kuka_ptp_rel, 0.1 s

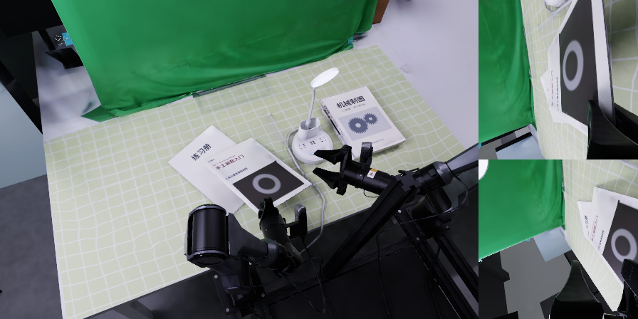R joints 86 75 -31 77 -47 57, 184 2 206, 76 57 -30, -42 8 -90, 52. L joints -107 73 -11 64 68 -54, 150 165 101, 83 -13 -54, -54 6 -84, 10. Camera -208 366 1040, 49 -17 -86, -33 -94 0

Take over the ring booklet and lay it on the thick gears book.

R: GRIP(50.7)
L: PTP_REL {A1 5.72, A2 -2.05, A3 -0.23, A4 4.85, A5 -1.33, A6 2.84}
L: GRIP(0.0)
